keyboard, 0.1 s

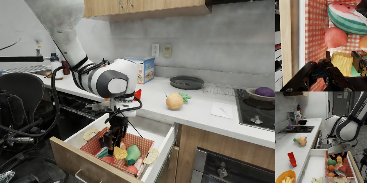R -97 414 449, -18 97 -17, 41 23 88, 43. Camera 551, 0 36 93, 100 1 0

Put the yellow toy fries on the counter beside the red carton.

> a1 r1 x40
